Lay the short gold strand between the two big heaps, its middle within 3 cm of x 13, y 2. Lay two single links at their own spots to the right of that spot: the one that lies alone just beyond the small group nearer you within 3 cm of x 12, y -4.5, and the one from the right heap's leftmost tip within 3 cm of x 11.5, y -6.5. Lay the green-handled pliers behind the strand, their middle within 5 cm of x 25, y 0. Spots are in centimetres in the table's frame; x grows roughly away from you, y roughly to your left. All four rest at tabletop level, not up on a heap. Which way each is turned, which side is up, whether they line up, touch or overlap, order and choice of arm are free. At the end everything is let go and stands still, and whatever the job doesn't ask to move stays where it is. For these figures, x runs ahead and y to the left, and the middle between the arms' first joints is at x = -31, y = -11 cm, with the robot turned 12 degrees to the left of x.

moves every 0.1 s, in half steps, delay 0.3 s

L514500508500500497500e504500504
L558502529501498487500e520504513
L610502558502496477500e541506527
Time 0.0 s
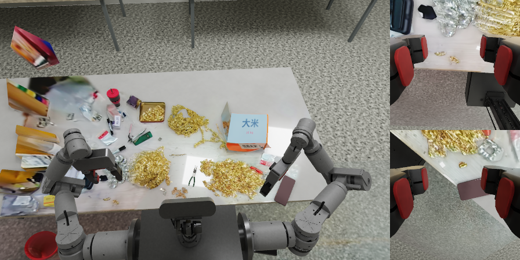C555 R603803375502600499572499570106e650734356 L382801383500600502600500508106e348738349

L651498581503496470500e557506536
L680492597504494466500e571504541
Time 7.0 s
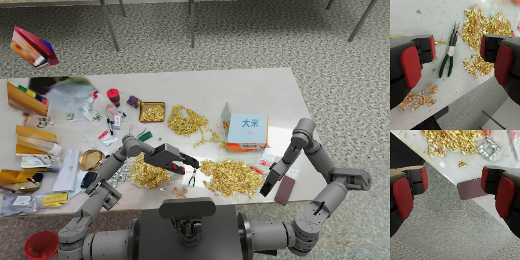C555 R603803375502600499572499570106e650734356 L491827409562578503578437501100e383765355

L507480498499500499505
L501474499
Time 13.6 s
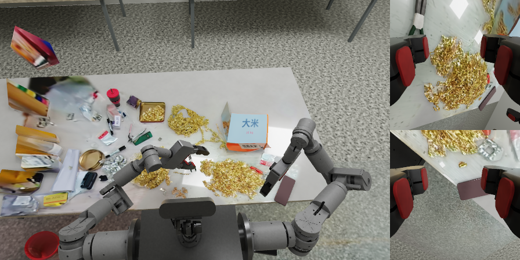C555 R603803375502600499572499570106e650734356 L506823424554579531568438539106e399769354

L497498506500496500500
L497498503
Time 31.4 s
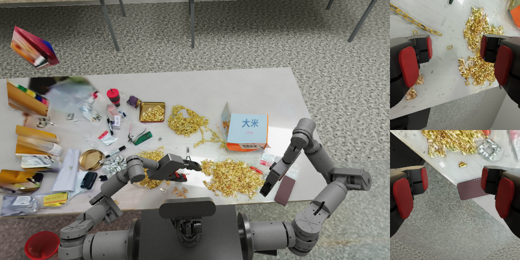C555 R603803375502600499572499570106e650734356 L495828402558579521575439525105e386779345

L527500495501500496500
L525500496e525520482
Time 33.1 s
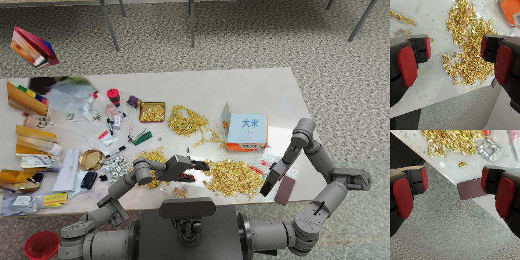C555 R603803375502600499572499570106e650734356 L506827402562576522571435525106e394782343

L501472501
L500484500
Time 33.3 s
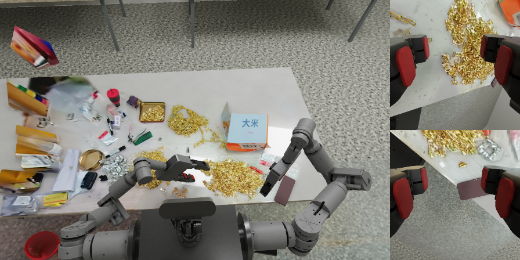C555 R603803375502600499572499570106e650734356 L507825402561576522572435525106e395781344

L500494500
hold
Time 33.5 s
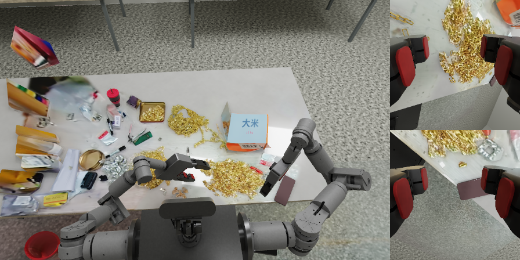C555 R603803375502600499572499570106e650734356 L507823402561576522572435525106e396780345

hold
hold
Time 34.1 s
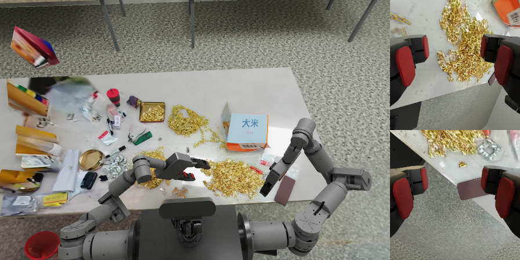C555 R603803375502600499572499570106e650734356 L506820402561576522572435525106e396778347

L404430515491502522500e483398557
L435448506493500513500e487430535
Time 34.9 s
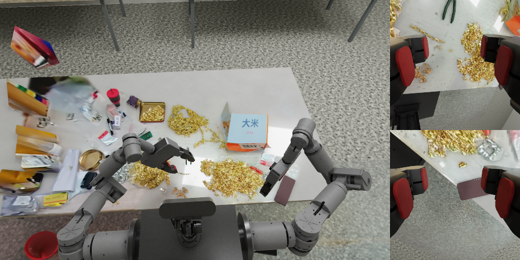C555 R603803375502600499572499570106e650734356 L483806407545588516582452530106e391755361

hold
hold
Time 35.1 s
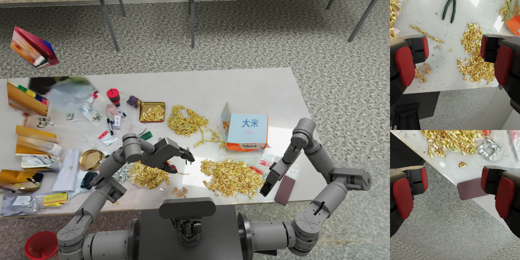C555 R603803375502600499572499570106e650734356 L483806407545588516582452530106e391755361

hold
hold
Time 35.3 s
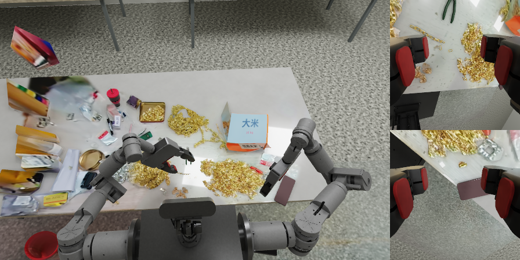C555 R603803375502600499572499570106e650734356 L483806407545588516582452530106e391755361

hold
hold
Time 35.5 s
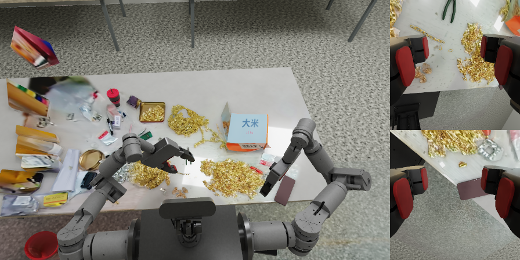C555 R603803375502600499572499570106e650734356 L483806407545588516582452530106e391755361

hold
hold
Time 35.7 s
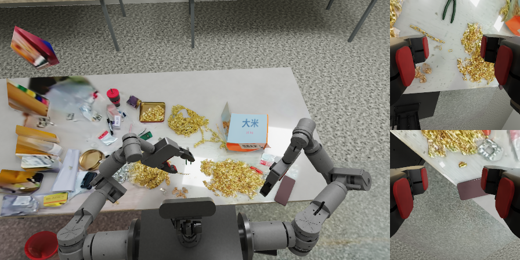C555 R603803375502600499572499570106e650734356 L483806407545588516582452530106e391755361

hold
hold
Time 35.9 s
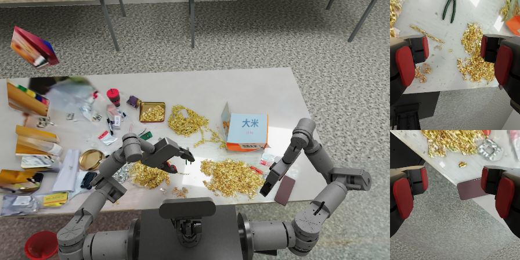C555 R603803375502600499572499570106e650734356 L483806407545588516582452530106e391755361

done
